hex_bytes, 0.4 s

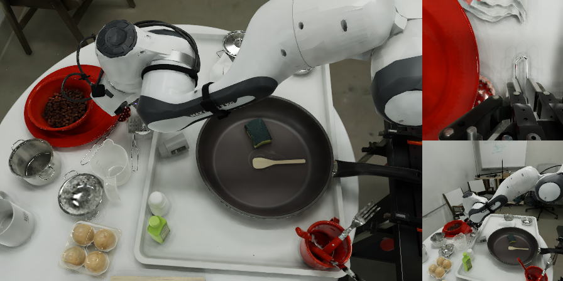R -183 758 488, -8 97 24, 99 6 8, 14. Camera 785, -1 89 45, 100 1 0

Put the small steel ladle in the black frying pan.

7219B255281880B79AFFA
